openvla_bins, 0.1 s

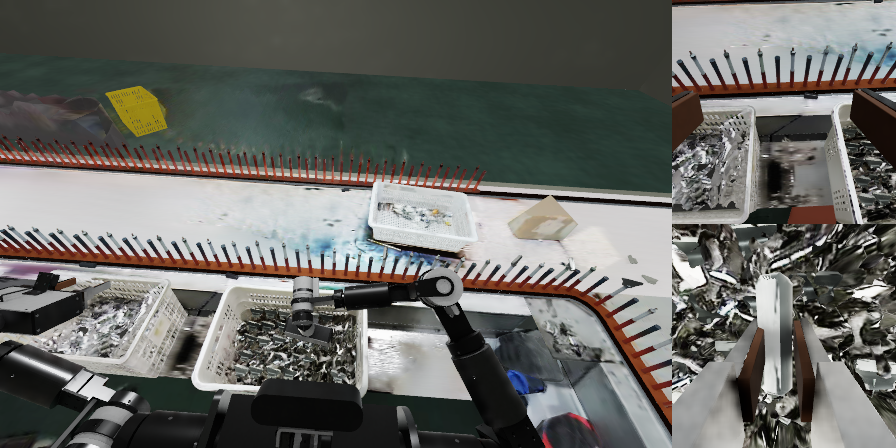R -81 402 942, 2 54 84, 97 19 -14, 13. L -565 137 615, 4 -14 99, 100 9 -3, 74. Camera 1191, 4 -70 -71

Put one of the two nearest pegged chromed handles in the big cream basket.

128 133 132 127 128 128 0 128 128 128 128 128 128 255
